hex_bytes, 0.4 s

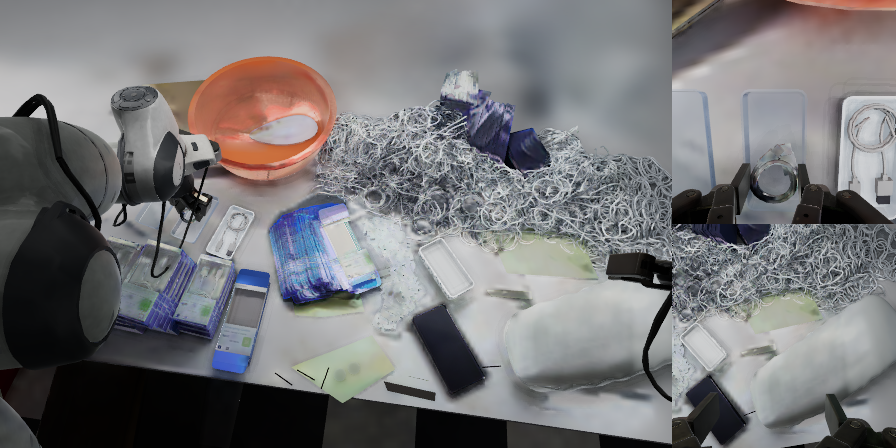R 417 552 199, 9 94 32, 96 0 -29, 88. L -326 849 470, -4 100 -2, 93 3 -36, 43. Camera 898, 0 89 46, 100 0 0

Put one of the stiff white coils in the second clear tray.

8008008008008008000168027F88928097FD803B3F
